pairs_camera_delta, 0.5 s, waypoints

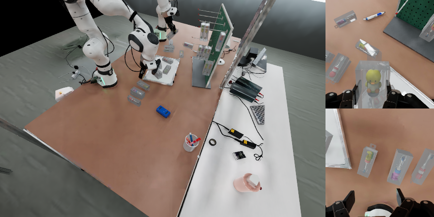R -161 -268 1016, -31 34 89, -26 87 -42, 77. L 105 -762 1291, 37 43 82, 41 72 -56, 46. Camera 876, 6 -60 -80

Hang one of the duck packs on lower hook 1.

R: position x=-41 y=+179 z=+7 rotation rx=-19.6 ry=+21.9 rz=+9.5 grip=-1 | L: position x=+92 y=+13 z=+75 rotation rx=+1.2 ry=+38.2 rz=+2.8 grip=-40
